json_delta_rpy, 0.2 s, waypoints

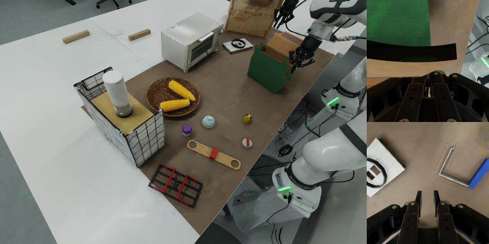R 576 -361 170, 5 25 -97, -85 -50 -17, 21. L 309 6 163, -3 39 -92, -99 8 7, 4. Camera 241 956 716, 35 -45 -82, -73 -68 6

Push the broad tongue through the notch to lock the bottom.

{"right": {"position": {"x": 8.4, "y": 4.3, "z": -2.8}, "rotation": {"roll": 0.1, "pitch": -0.6, "yaw": 2.3}}, "left": {"position": {"x": -0.8, "y": -12.0, "z": -1.2}, "rotation": {"roll": 13.6, "pitch": -2.7, "yaw": 1.7}, "grip": 0.00}}
